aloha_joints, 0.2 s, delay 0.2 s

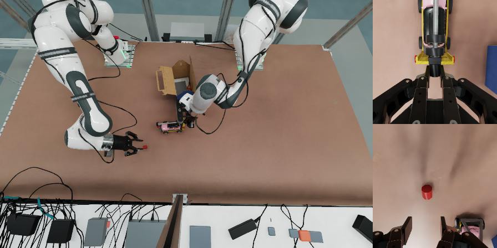R joints 7 49 6 -81 46 125 64, 689 -239 78, -6 64 -77, -99 -11 -1, 47. L joints -34 38 -6 -93 -8 140 49, 544 31 103, 2 -24 -97, -99 -13 2, 20. Camera 839 28 932, -32 0 -95, -2 100 1
[-0.587, 0.671, -0.112, -1.619, -0.142, 2.447, 0.847, 0.23, 0.120, 0.851, 0.103, -1.422, 0.802, 2.189, 1.123, 0.53]

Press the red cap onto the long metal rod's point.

[-0.587, 0.671, -0.112, -1.619, -0.141, 2.447, 0.846, 0.00, 0.110, 0.890, 0.094, -1.373, 0.783, 2.154, 1.123, 0.53]
